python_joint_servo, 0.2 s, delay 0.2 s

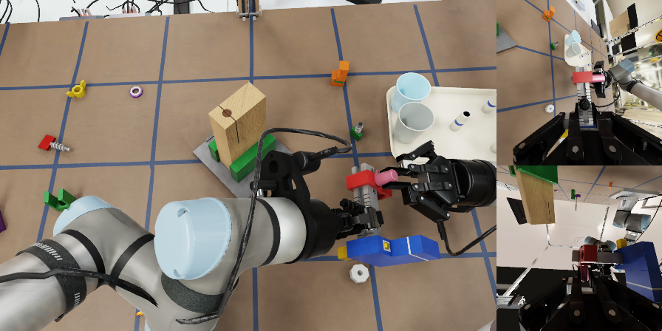R joints 57 -66 114 -19 -40 331, 383 -221 275, -4 95 31, -100 -1 -9, 18. L joints -125 -95 -124 -7 61 -48, 320 -176 263, 22 -75 -63, -7 -65 75, 27. Camera 170 -22 809, 41 3 -91, -2 -100 -4
right.servo_j([0.988, -1.149, 1.992, -0.331, -0.707, 5.780])
right.gripper.move(0.018)
left.servo_j([-2.185, -1.667, -2.166, -0.115, 1.061, -0.842])
left.gripper.move(0.027)

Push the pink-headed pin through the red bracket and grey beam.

right.servo_j([1.179, -1.041, 1.659, -0.379, -0.958, 5.707])
right.gripper.move(0.000)
left.servo_j([-2.185, -1.667, -2.166, -0.115, 1.059, -0.842])
left.gripper.move(0.000)
